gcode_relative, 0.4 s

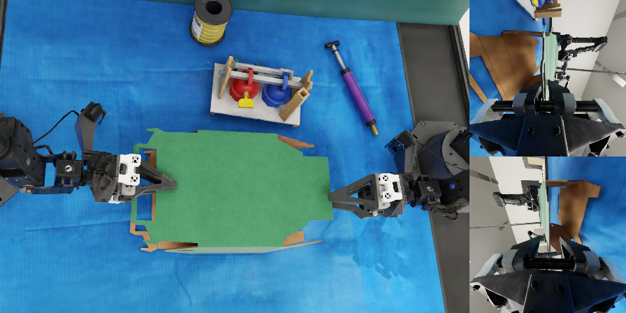R -89 -166 133, 3 98 -21, -1 -21 -98, 43. L -61 132 129, -2 -98 -21, 0 -21 98, 3. Camera -249 189 892, 29 -22 -93, -5 -98 21

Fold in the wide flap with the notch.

T1 G91 G1 X-19.1 Y-9.0 Z-12.1 A-4.3 B-20.3 C8.3 S30.4
T2 G91 G1 X0.0 Y0.0 Z0.0 A0.0 B0.0 C0.0 S0.0
